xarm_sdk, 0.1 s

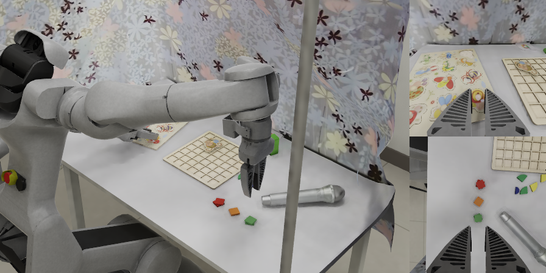R 407 -297 122, 0 0 -100, 100 7 0, 31. L 488 199 30, 82 -4 -58, -4 -100 0, 28. Camera -683 -1147 1235, 60 57 -57, 69 -73 0
right.set_servo_cartesian([406.9, -296.9, 121.6, 179.9, -0.1, 93.7])
right.set_gripper_position(219)
left.set_servo_cartesian([487.7, 199.1, 29.6, 179.5, -54.7, -2.0])
left.set_gripper_position(199)

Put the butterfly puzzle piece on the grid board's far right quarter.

right.set_gripper_position(217)
left.set_servo_cartesian([488.4, 199.0, 24.5, 179.9, -54.8, -2.5])
left.set_gripper_position(214)
